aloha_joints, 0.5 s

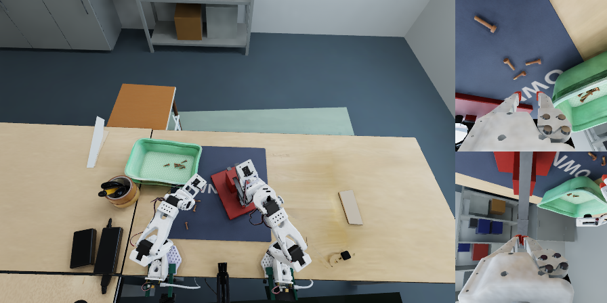R joints -37 -34 4 58 91, 203 -51 199, 73 43 -53, -52 85 -2, 0. L joints 21 -30 33 61 77, 188 123 72, 39 -15 -91, 60 79 13, 20. Camera -103 -3 871, 52 -1 -85, 2 -100 2
[0.359, -0.525, 0.576, 1.067, 1.345, 0.17, -0.646, -0.586, 0.063, 1.019, 1.580, 0.00]

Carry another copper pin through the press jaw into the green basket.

[0.449, -0.500, 0.699, 1.052, 1.734, 0.18, -0.646, -0.586, 0.063, 1.019, 1.580, 0.00]
